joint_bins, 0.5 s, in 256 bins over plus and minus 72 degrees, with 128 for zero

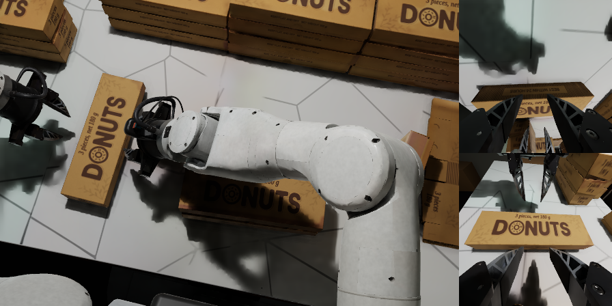R joints -171 98 137 -83 98 5 1, 352 252 81, 7 67 -74, 100 -3 7, 45. L joints 58 -12 -44 -75 164 15 75, 349 408 81, 5 -45 -89, 100 -2 7, 44. Camera 106 -7 1073, 26 6 -96, 23 -97 0

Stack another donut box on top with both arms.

125 130 126 131 127 125 129 144 130 127 129 126 129 126 124 142
